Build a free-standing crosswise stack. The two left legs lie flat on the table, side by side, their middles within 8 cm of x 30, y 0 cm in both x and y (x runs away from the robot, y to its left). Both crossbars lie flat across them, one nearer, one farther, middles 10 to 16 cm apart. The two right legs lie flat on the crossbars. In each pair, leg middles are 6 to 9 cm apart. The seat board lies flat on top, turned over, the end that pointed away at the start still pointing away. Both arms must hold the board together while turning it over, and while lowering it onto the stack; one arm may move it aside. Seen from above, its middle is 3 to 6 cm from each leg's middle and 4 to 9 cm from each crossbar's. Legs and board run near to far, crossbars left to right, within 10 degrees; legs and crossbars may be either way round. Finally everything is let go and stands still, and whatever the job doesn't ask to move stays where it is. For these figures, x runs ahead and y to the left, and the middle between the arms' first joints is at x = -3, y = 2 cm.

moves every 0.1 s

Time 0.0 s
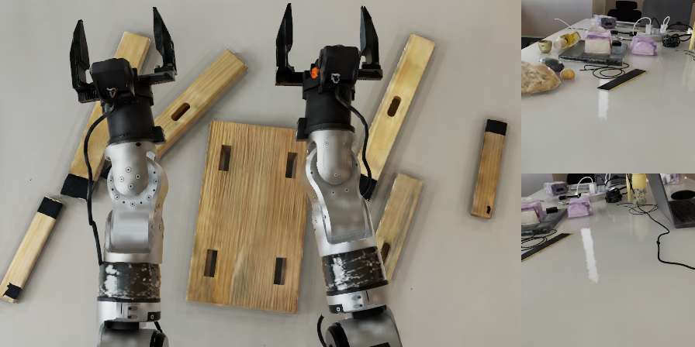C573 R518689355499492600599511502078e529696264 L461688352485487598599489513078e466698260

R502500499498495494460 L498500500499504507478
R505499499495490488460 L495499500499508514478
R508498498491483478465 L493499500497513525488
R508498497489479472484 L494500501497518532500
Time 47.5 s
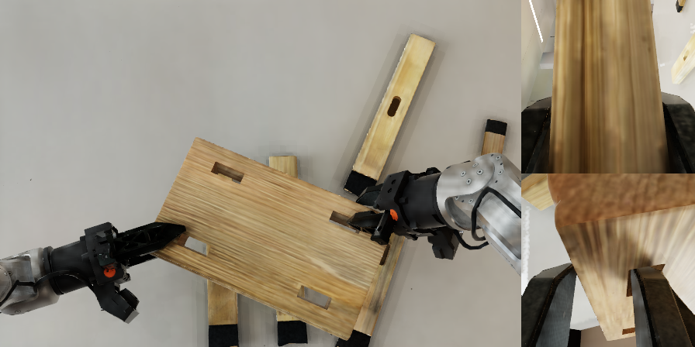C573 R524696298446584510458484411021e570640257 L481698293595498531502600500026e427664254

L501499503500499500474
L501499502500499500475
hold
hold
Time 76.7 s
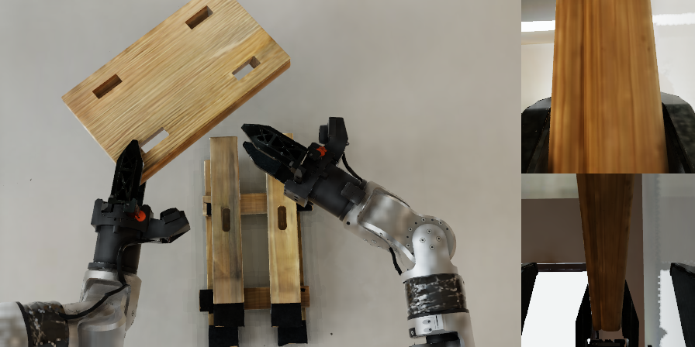C573 R495705323416502554500600498054e547701257 L466704320512501599499600499026e432674258

R499498499
hold
hold
hold
R493501505500500499491
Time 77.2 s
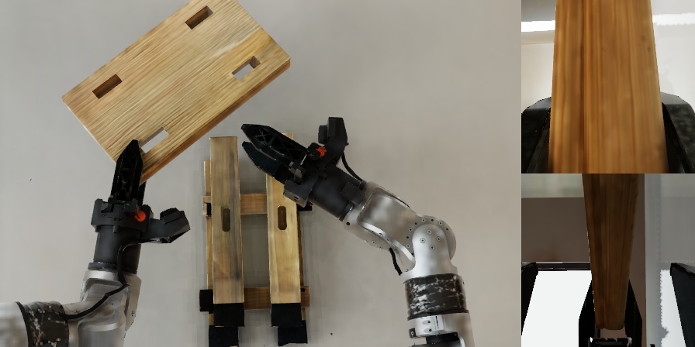C573 R495704322415501553500600498054e547701257 L466704320512501599499600499026e432674258

R487501510500500499491
R482503514500500499495
R482505515
R484506514e481494512
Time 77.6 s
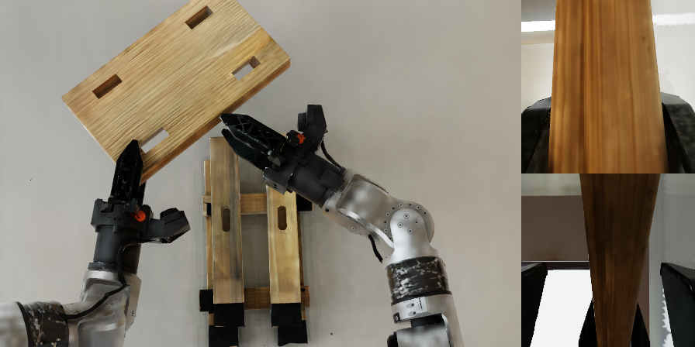C573 R489703326415500552499600499046e544698261 L466704320512501599499600499026e432674258

R485505513e481494511
R492504508
R500504505
R501502502501501499460
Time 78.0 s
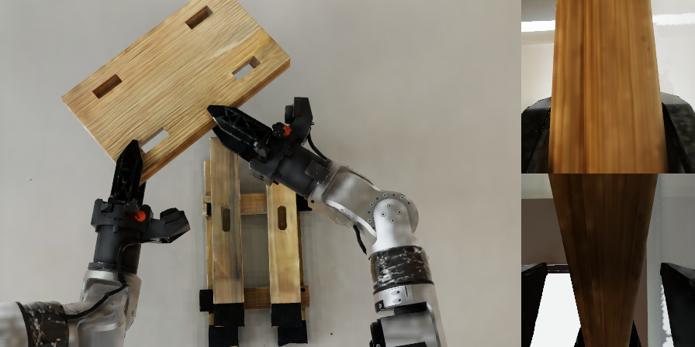C573 R485705328415501553500600498039e539697264 L466704320512501599499600499026e432674258

R499501501501501499460
R499500501501501499468
R499500501501500499474
R499500500500500499474
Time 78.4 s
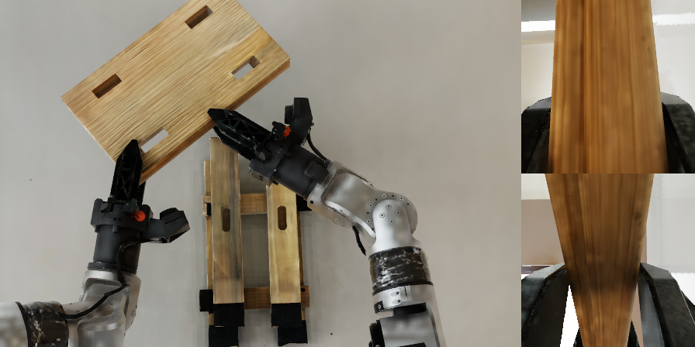C573 R485705328415501553500600498026e539697264 L465704320512501599499600499026e432674258

R499500500500500499474
hold
hold
hold
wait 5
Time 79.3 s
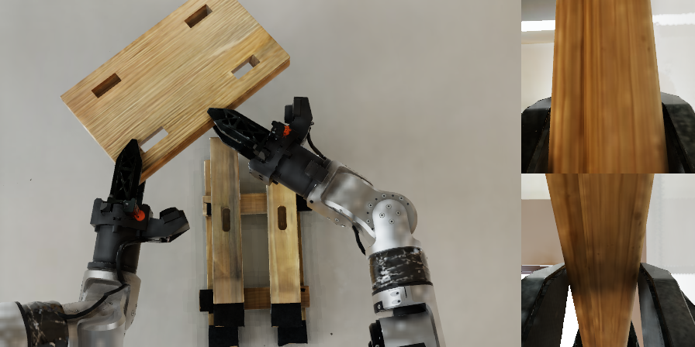C573 R485704329416501554500600499026e539697264 L465704320512500599500600500026e432674258

L501501500499500500530
L501501500499500500530
L500501500499500500523
R500495499502499503490 L499503499499499500505
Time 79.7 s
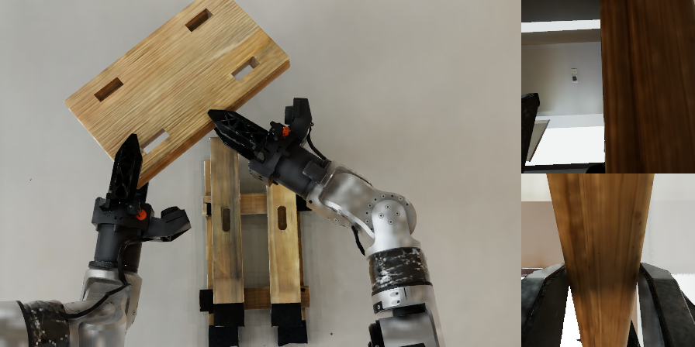C573 R485706329416505554504600497026e539697264 L466703320513499599500600501054e432674259

R500494500502499504490 L499504499
R500495500501500503490 L498504499
R501496501 L497505499
R500495502 L482505496
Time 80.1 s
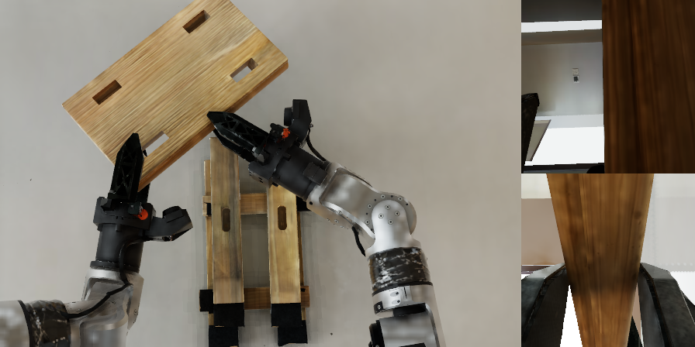C573 R485706328415503553502600498026e539697264 L465703320512499599500600501054e432674258

R501496502 L468505494
R501496501 L454503490497501499500
R500497501 L451501487495502497500
R509497495501497501490 L470496487483501487500
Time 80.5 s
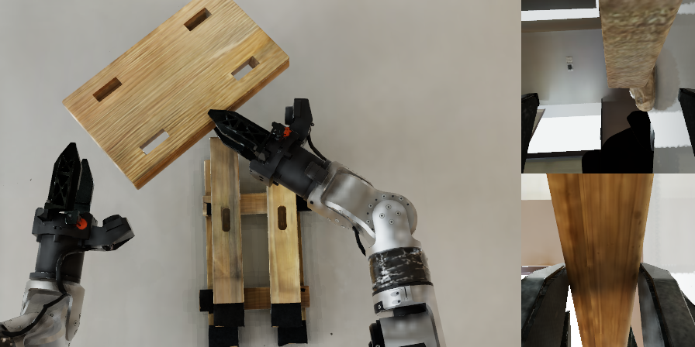C573 R486705328415502553501600498026e540697264 L448702316510503599501600496054e425666249

R517499489500493500490 L496493487471501477500
R528499481500490500490 L518490487462500468500
R532500476499487501490 L526490487458499466500
R534499474499486502490 L529491487456499465500
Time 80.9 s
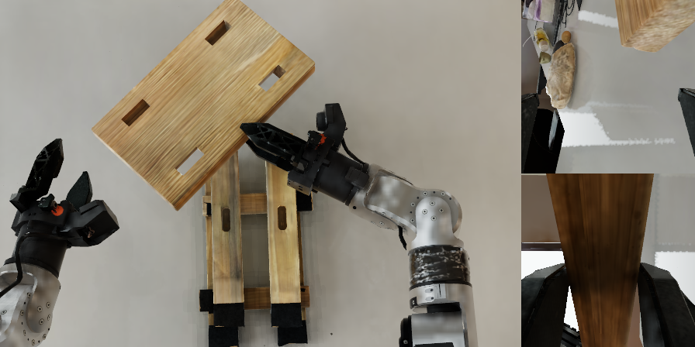C573 R496704323410501544501600500026e547694264 L451696313515538591535584459054e422653240

R534500473498486501490 L526491486455498465500
R532502471498485500490 L524490486455498465500
R533502470497484500490 L520488488455496465500
R531501468497483499490 L519487487456495466500
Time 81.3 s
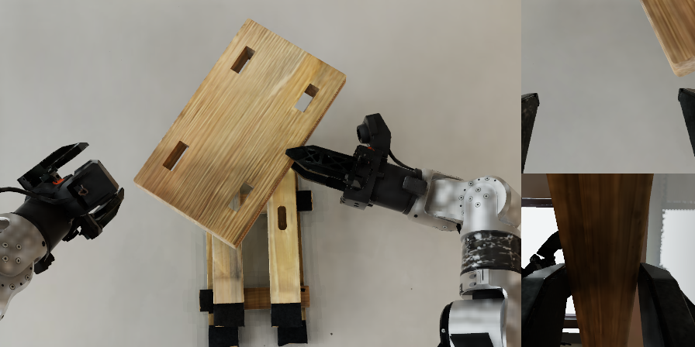C573 R508702315403499526499600501026e556687267 L460692309537568563561533428054e424649241

R530501465496483498490 L519485486456495466500
R522498461497482498490 L519485483457495465500
R515493459497480498490 L519484482457495465500
R505486458498478499490 L518485478458496464500e508509521
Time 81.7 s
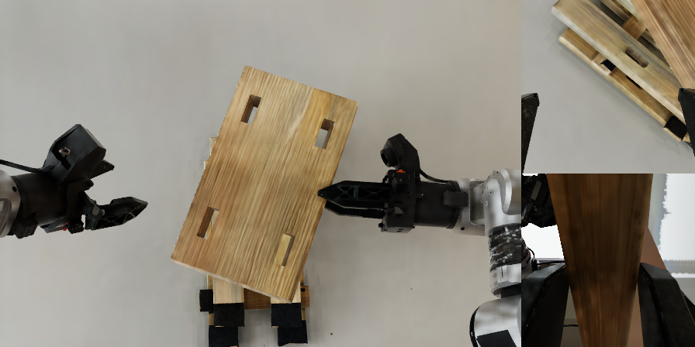C573 R515698301400499503499600500026e562681267 L468689303565571528564468430054e426648248

R501485459498478498490 L518486476458497464500e506513519
R495482463499480498490 L516489471459497464500
R492480467499481499490 L517490468461497464500
R492483476499485499490e506484502 L514495466462498465500
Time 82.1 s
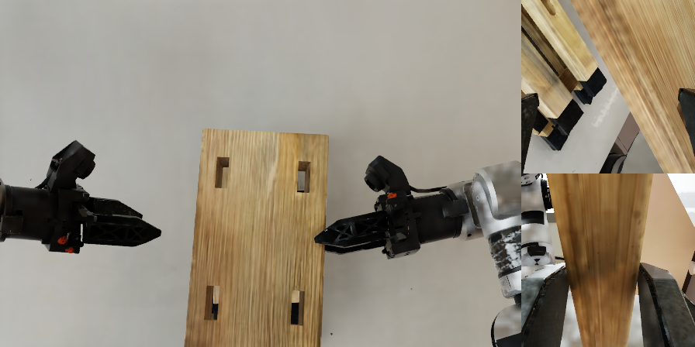C573 R513692288403501476501600499026e565678266 L474688291590544500541417461054e427654253

R494486483499490500490e504484503 L512498467465499467500
R498493492499496501490 L510498473471499472500
R501500498 L508497477476498476500e495524494
R503501503 L507496483482498482500e496521494
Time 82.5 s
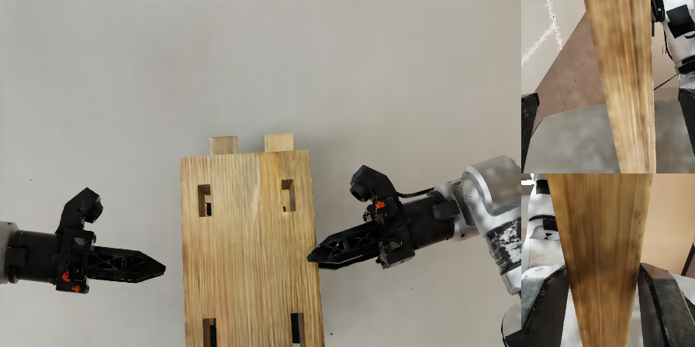C573 R512689284406501467501600498026e566674267 L477691282599515493514401491054e426661252

R504500505500503500490 L506493489488499485500
R504500505501503499490e503493499 L505490498496500491500
R504500505501503499490e503493499 L502494500498499495500
R502500504500503500490 L501495502499499497500
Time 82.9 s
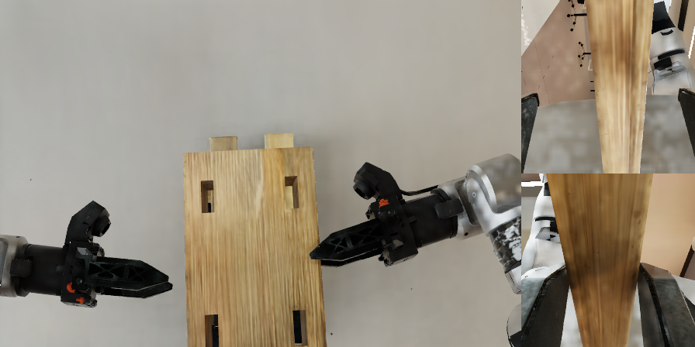C573 R512689284405501468501600499026e566673267 L478690278600504491504400500054e426665251

R501501502 L501495502499499497500
L500496502499498498500
L500496502
L500497502
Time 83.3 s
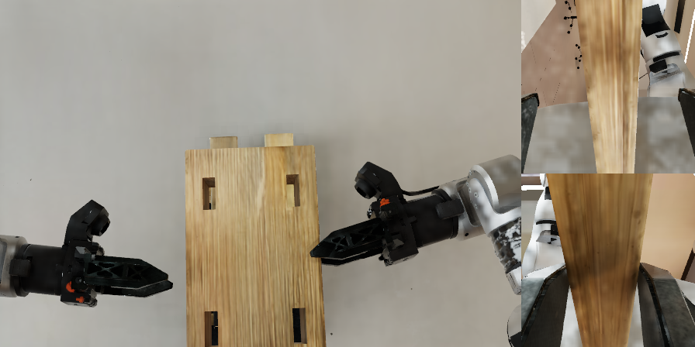C573 R512689285405500469501600499026e566673267 L478689279600502492502400501054e425664251

hold
hold
hold
hold
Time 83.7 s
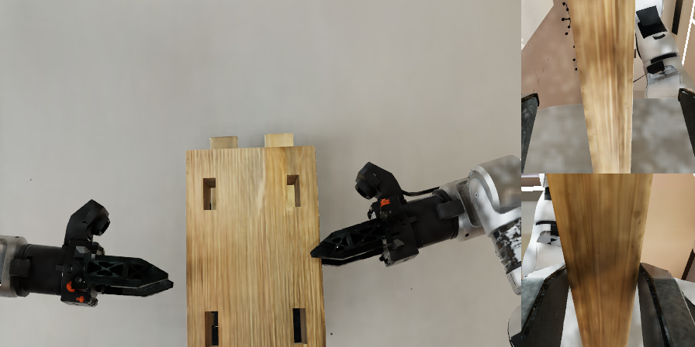C573 R513689285405501470501600498026e566673267 L478689279600501493501400501054e426665251

hold
L507501502500505500491
L514501504500509500491
L515503505500511501495
L512504505500510502500
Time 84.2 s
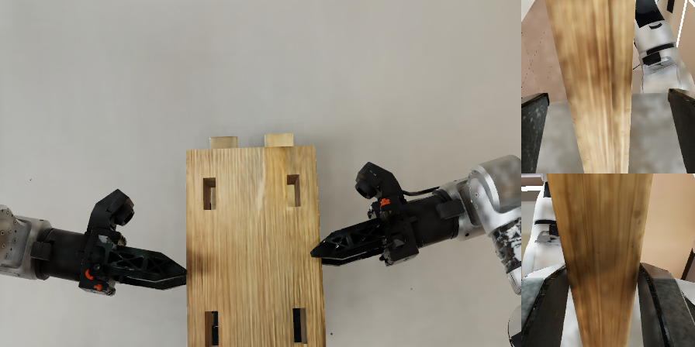C573 R513689285405501470501600499026e566673267 L484688280598499482499400501046e429666256

L507504503500506503500
L502504502500502503500e504505504
L499503501500500502460e500504500
L499502501501500501460
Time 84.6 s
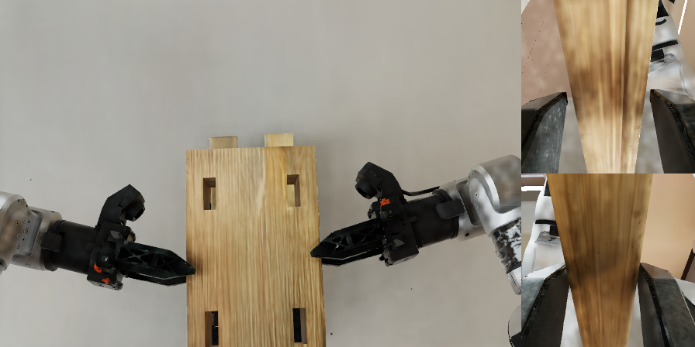C573 R513689285405501470501600499026e566673267 L485689280598500479500400503031e431668259

L500501501502501501469
L500501501501501501475
L500501501501501501475
L500500500501500501475
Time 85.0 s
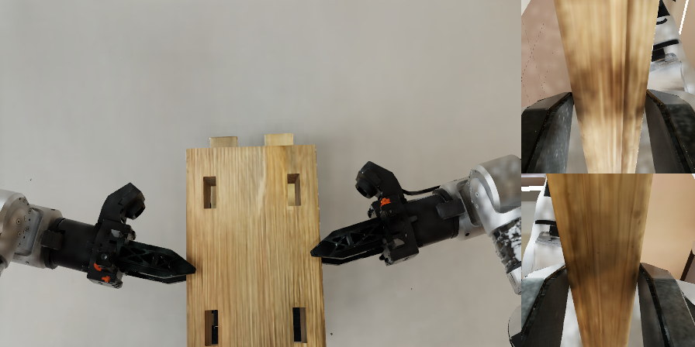C573 R513689285405501470501600499026e566673267 L485689281598500479500400502026e431668259

hold
hold
hold
hold
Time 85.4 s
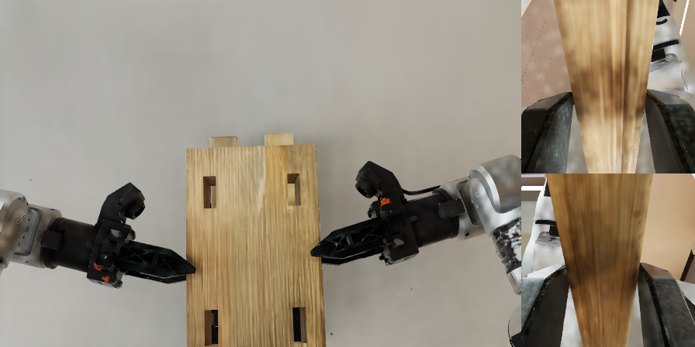C573 R513689285405501470501600499026e566673267 L485689281598500479501400501026e431668259

R500502501506500500490 L499502502507500501490
R500502502513500500490 L499503503513500500490
R500503504524500500490 L500506506524500500490
R500504505530500500490 L500507507531500500490
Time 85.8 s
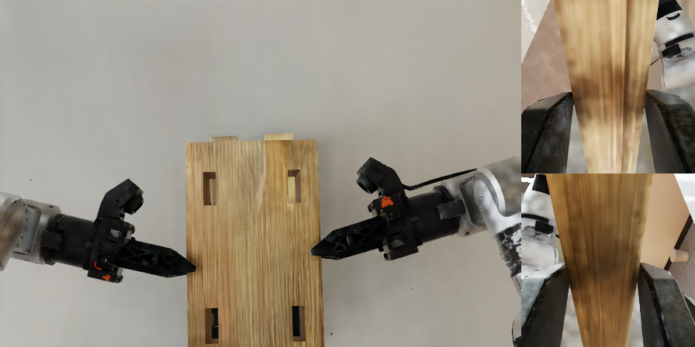C573 R513689286405504470500599512026e567672266 L485690282598504479501401488026e430668258

R500505506535500500490 L500507508535500501490
R500504506537500500490 L500506508537500500490
R500502504538500500490 L500504507538500500490
R500500503538500500490 L500502506538500500490
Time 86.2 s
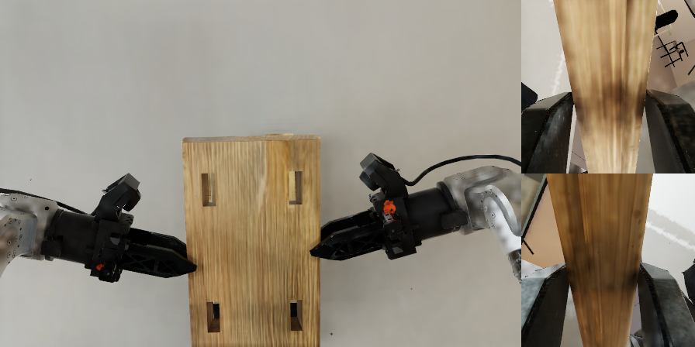C573 R512691288404515475498583556026e571673261 L484692284598515484504417445026e427667254

R500495500538499500490e513495483 L501497503538501500490e490503483
R500493498538500500490e514493480 L501494500538501500490e489502481
R500489493538500500490 L500489496539500501490
R499485490538500501490 L499485493539501501490
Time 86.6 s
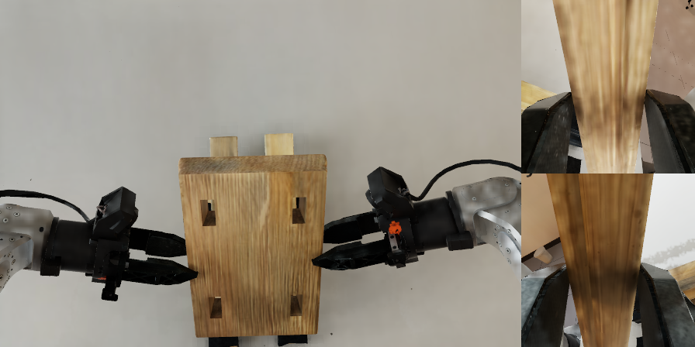C573 R513688286404522483496551586026e576671254 L485691283597523492505448415026e424667246

R499481488538500500490 L500481490539501500490
R500481487539500500490 L501480489539501500490
R500481488539500500490 L501480489539501500490
R500482490540500500490 L501481492539501500490
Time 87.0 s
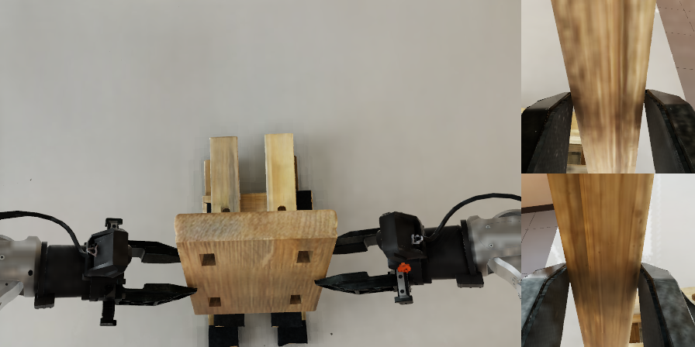C573 R513682281403525493496510599026e581666245 L485685280597526503506490401026e421662238

R500485494540500500490 L500483495539501500490
R500486496540500500490 L500485498539501501490
R500489500539500500490 L500487501539501501490
R500491503539501499490e501511489 L499489503538501501490
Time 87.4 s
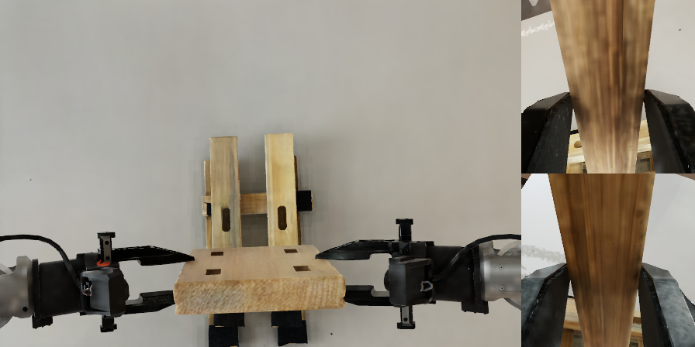C573 R513677280403523504496466594026e582664238 L485680279596524515506535406026e421658233

R500499506539501499490e500524492 L499496506538501501490
R500504508539501499490 L499502508538501501490
R501516511539501499490 L499513511538501500490
R501526512538501500490 L499522512538501501490
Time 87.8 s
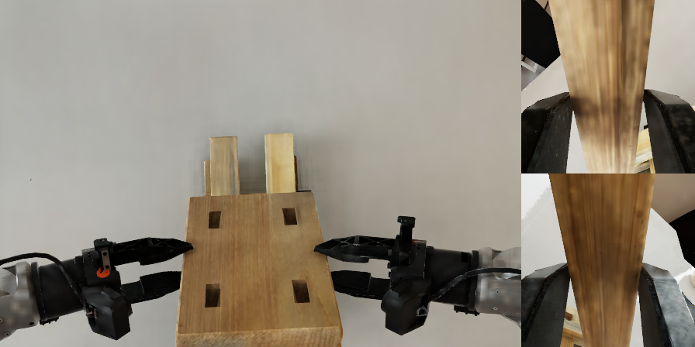C573 R513679283403518514497428569026e580676238 L485682283595517525505572431026e421665234

R501541515537501500490 L499537514537501502490
R500551517537501499490 L498546517537500502490e516564508
R500558519535501499490 L498554518535500502490e527569510
R500561518532501499490 L497556517533501503490
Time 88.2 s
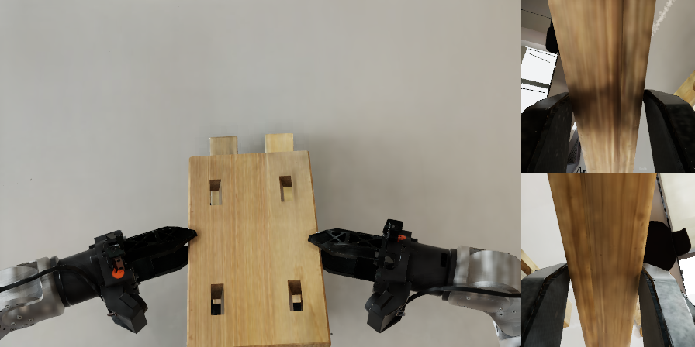C573 R512694289403510520498407537026e571693240 L484695290595508532505593464026e426684237

R500555513527499499490 L498551512527502503490
R501552508521498499490 L498548508521503503490
R501541501514497499490 L499538501514503503490
R502535500511498499490 L500532500510503504490
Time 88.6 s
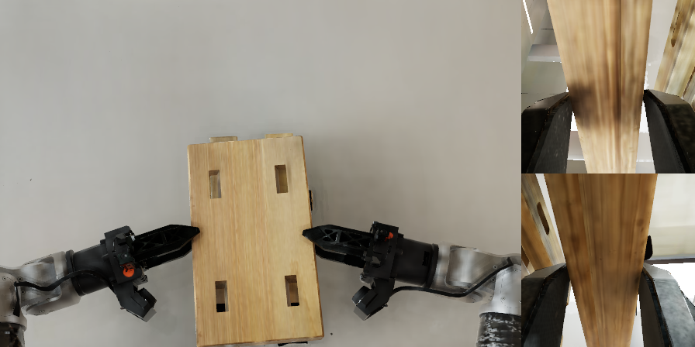C573 R512709294403503523499400509026e559701248 L484710295595499532503600493026e437696244

R501522499508498500490 L500518500506502503490
R501512497505498499490 L501510499503502502490e498496503
R500506496 L500505497
R501504496 L501502497
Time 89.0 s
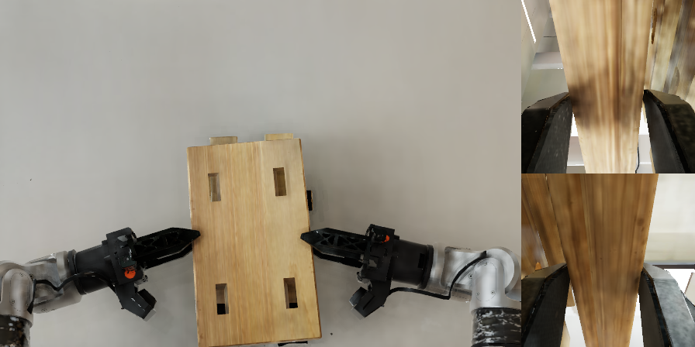C573 R511714295402500521500400501026e560700249 L484714295595500530501600499026e437695246

R501502497 L502501498
R501502497 L501501499
R501502497 L501501499
R500502497 L501501499
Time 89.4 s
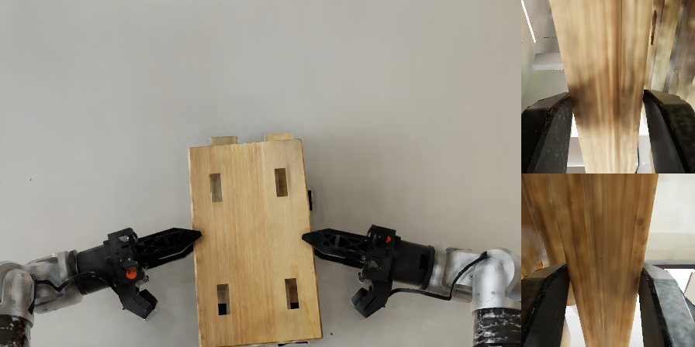C573 R512714294402500521500400501026e560700249 L484714295595500530500600499026e437695246

R500502498 L500501499
hold
hold
hold
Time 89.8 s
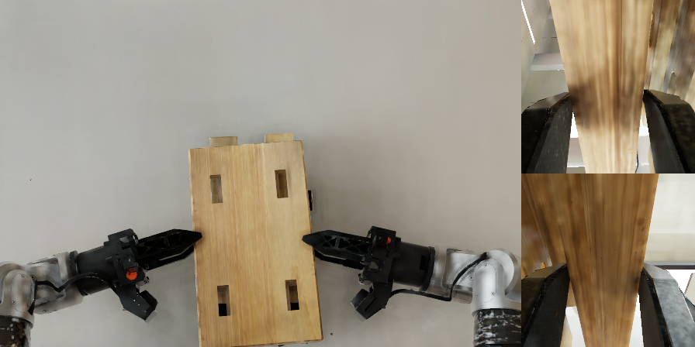C573 R512714294402500521500400501026e560700249 L484715295595500530500600499026e437695246

hold
R500503500 L500503501
R500506501 L500506501
R500507501 L499507501
R500507502 L500507502
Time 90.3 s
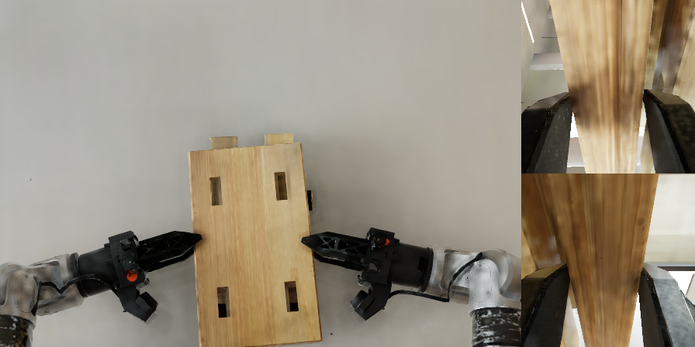C573 R512716294402501521500400502026e560699249 L484716295595500530500600498026e437696246

R500507502 L500507503
R500507502e507493504 L500506503e499495506
R500506502e507492504 L500505502e498494505
R500505502 L500505502
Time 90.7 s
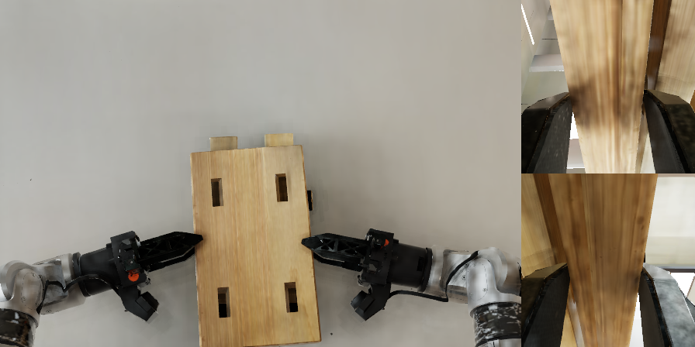C573 R512718294402501520499400501026e562698250 L484718295596500529500600499026e437694248

R500506502 L500506502
R501505503 L500505502
R501505502 L500504502
R501505502 L500505502
